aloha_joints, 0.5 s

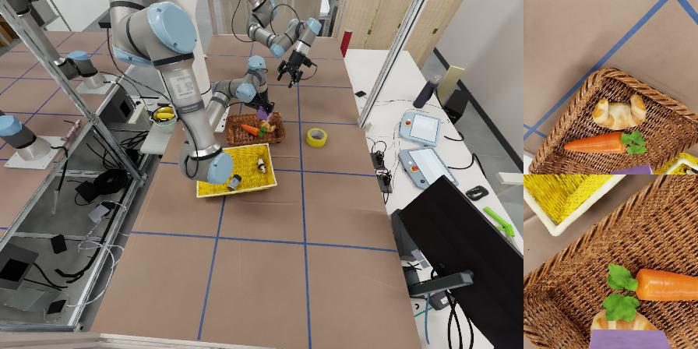R joints 30 -66 120 -92 109 188, 368 -154 186, 9 18 -98, -90 44 0, 57. L joints -47 -145 -80 -89 -156 -104, 474 -4 265, -43 -39 -81, 67 -74 0, 87. Camera 419 -1138 999, -4 57 -82, 100 6 0
[-0.826, -2.533, -1.405, -1.560, -2.721, -1.812, 0.99, 0.523, -1.148, 2.094, -1.606, 1.903, 3.279, 0.65]

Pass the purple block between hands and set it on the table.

[-0.823, -2.535, -1.401, -1.564, -2.720, -1.814, 0.99, 0.524, -0.829, 1.862, -1.715, 1.830, 3.644, 0.19]
